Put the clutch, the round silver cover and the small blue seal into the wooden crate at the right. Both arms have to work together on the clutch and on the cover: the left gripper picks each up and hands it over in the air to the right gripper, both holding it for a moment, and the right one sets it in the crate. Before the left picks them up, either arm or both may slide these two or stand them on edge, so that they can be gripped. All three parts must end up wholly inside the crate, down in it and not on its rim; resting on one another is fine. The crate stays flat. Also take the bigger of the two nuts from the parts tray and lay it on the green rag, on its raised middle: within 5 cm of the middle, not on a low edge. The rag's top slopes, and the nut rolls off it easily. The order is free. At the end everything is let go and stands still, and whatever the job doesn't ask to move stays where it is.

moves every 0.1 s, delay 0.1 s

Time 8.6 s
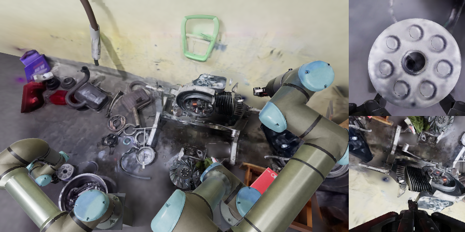C559 R586664373499587549400502495000 L288886347516599507542500409081

L505499504
L505499504
L505498503
L505498504
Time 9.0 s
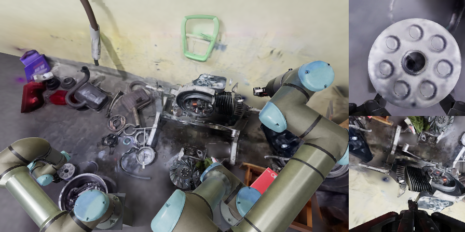C559 R586664373499587549400502495000 L290886348516599507542500409081

L504498503
L503499504
L504499503
L503499503
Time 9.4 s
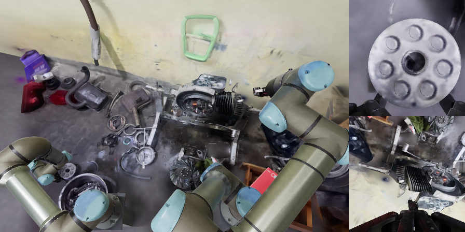C559 R586664373499587549400502495000 L291886349516599507542500409081

L503499502
L502499502
L503499502
L503499502
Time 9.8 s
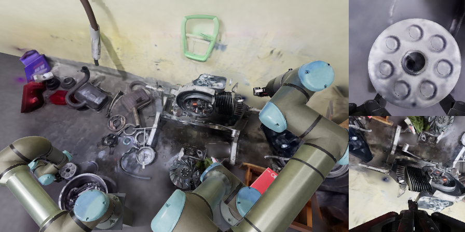C559 R586664373499587549400502495000 L292886349516599507542500409081

L503499503
L503499503
L503499503
L503499502
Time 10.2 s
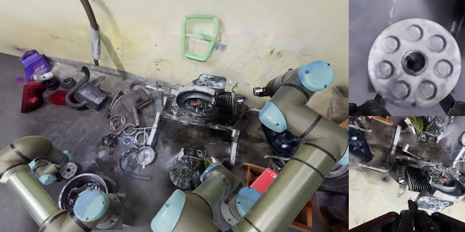C559 R586664373499587549400502495000 L293886350516599507542500409081

L503499502
L503498502
L502498502
L501499502
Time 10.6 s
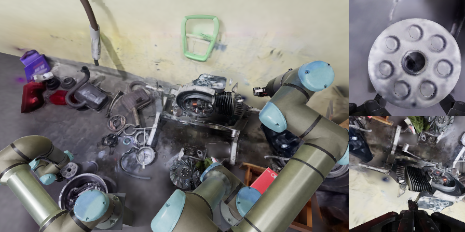C559 R586664373499587549400502495000 L294886350516599507542500409081

L500499502
L500499502
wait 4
L504499503
L509499505
L513499507
L513499507
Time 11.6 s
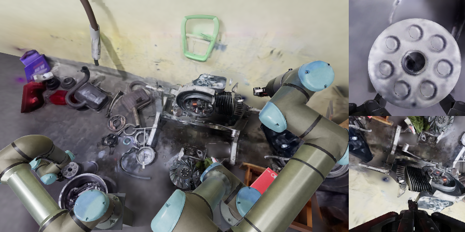C559 R586664373499587549400502495000 L296886351516599507542500409081

L513499507
L513498507
L513498507
L513498507
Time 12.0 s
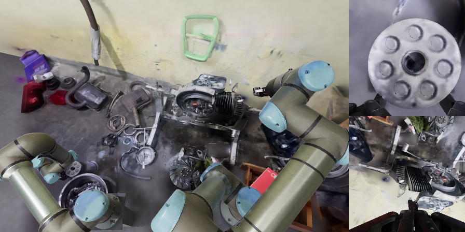C559 R586664373499587549400502495000 L300886353516599507542500409081

L513499507
L513499507
L513499507
L513499507
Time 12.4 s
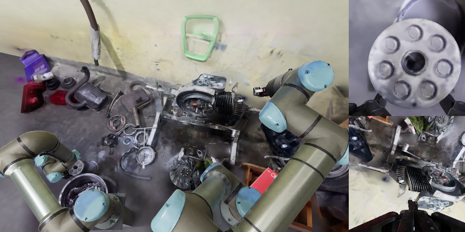C559 R586664373499587549400502495000 L305886355516599507542500409081

L513499507
L513499507
L512498508500503500500
L512498509500506500500
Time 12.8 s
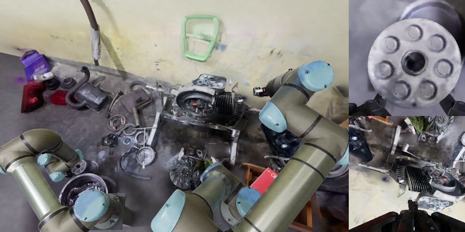C559 R586664373499587549400502495000 L309886357516599507541500409081

L512498509500508500500
L512499509500508500500
L513499508500508499500
L512499508500508500500
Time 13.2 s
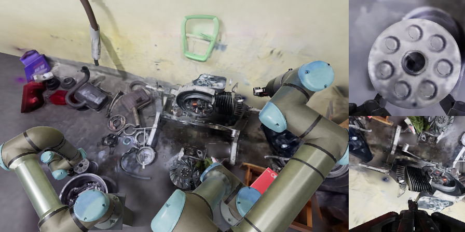C559 R586664373499587549400502495000 L313886360516599505533500406081

L513499508500508500500
L513499508500508500500
L513499508501508500500
L513499507500508499500
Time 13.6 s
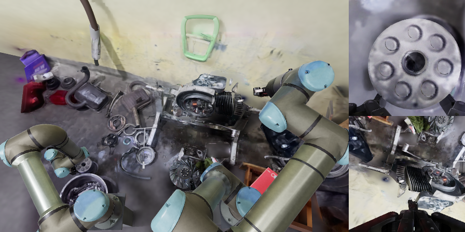C559 R586664373499587549400502495000 L318886363517599504524500403081

L513499506500508500500
L513499506500508500500
L514499506501508500500
L514499506500508500500
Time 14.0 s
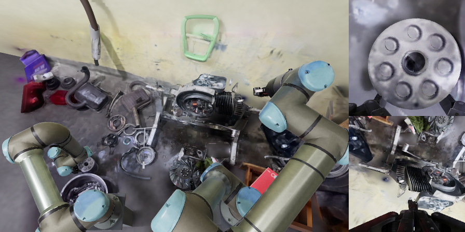C559 R586664373499587549400502495000 L322886365517599502514500401081

L514499505500508500500
L514499505500507500500
L514498503500505500500
L515498503
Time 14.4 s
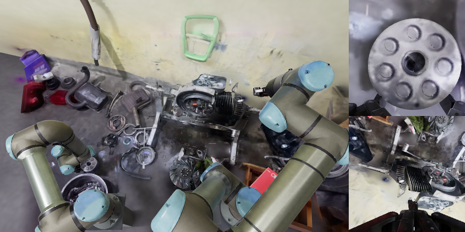C559 R586664373499587549400502495000 L327886367517599501505500400081

L514498501
L514499501
L514499501
L514500501
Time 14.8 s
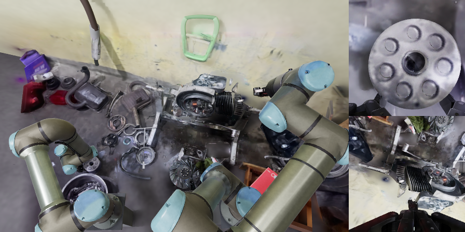C559 R586664373499587549400502495000 L332885367517599500504499400081

L509500501
L509500501
L510500500
L511500500
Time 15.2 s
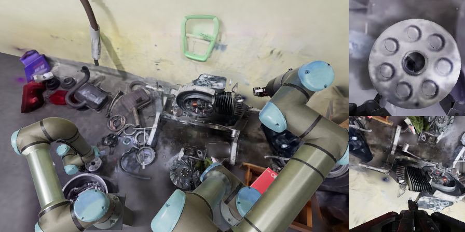C559 R586664373499587549400502495000 L335885368517599500504500400081

L510500499
L509500499
L509500499
L507501500
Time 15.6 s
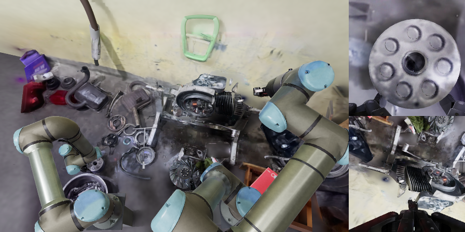C559 R586664373499587549400502495000 L338885368517599500504500400081

L507501500
L507501500
L507500499
L506500499
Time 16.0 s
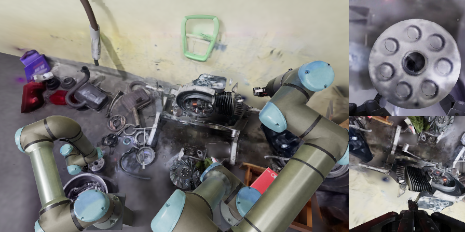C559 R586664373499587549400502495000 L340885368517599500504500400081

L505500499
L505500500
L504500500
L504500500
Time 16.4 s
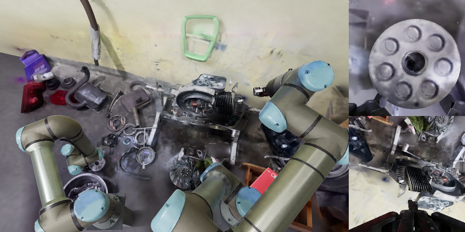C559 R586664373499587549400502495000 L342885368517599500504500400081

L504500499
L505501499
L504501499
L504501500
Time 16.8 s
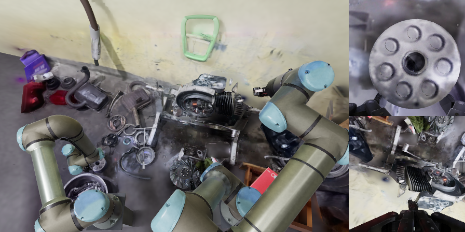C559 R586664373499587549400502495000 L343885368517599500504500400081

L504500499
L505500499
L504500499
L504500500
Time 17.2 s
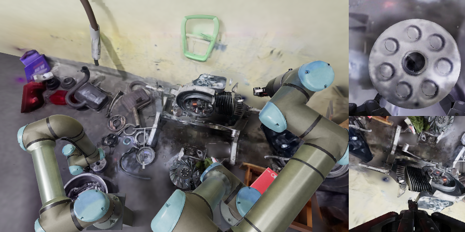C559 R586664373499587549400502495000 L344885368517599500504500400081

L504500500
L504500500
L502500500
hold
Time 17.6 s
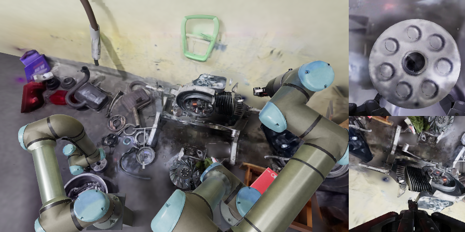C559 R586664373499587549400502495000 L345885368517599500504500400081

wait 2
R499502502499498499500
R498509506498494498500
R495519513495486495500
R491531520492478493500
R484542527490471490500
